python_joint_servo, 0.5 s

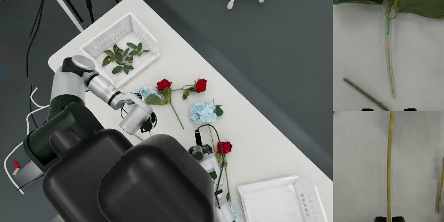R joints -33 -40 55 -107 -18 70 -77, 265 -116 72, 26 10 -96, 80 -58 16, 3. L joints -36 57 -62 -138 32 94 -48, 159 183 162, 5 8 -100, 82 -57 0, 24. Camera 153 20 1056, 13 13 -98, 72 -69 0
right.servo_j([-0.571, -0.691, 0.968, -1.873, -0.315, 1.217, -1.347])
right.gripper.move(0.003)
left.servo_j([-0.633, 0.999, -1.080, -2.406, 0.563, 1.638, -0.841])
left.gripper.move(0.024)

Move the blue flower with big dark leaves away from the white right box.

right.servo_j([-0.579, -0.676, 1.037, -1.890, -0.297, 1.201, -1.415])
right.gripper.move(0.000)
